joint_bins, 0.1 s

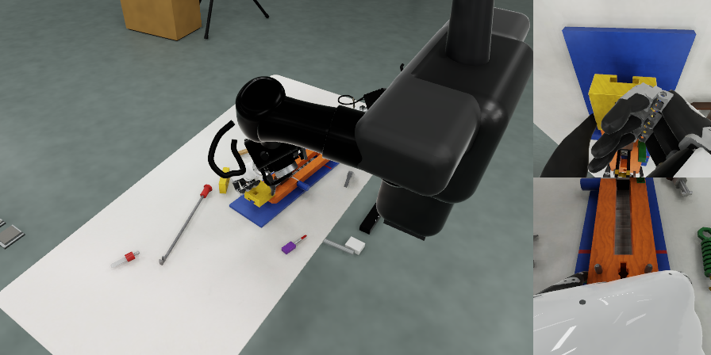R joints 27 -44 9 89 -78 -24 -8, 353 -208 24, 9 76 -65, 99 -11 0, 75, tips -35 95 226, -25 186 200, -40 120 158, -60 125 150, -80 130 142. L joints -91 14 45 -94 43 26 26, 387 86 53, -14 -47 -87, 99 -13 -9, 57, tips 36 107 226, 29 180 206, 41 123 159, 61 128 151, 82 134 144. Camera -118 796 841, 43 -62 -65, -82 -57 0

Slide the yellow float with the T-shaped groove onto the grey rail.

128 128 128 128 128 128 128 78 128 128 128 128 128 128 128 128 128 128 128 128 128 128 128 128 127 127 128 128 128 129 28 128 128 128 128 128 128 128 128 128 128 128 128 128 128 128
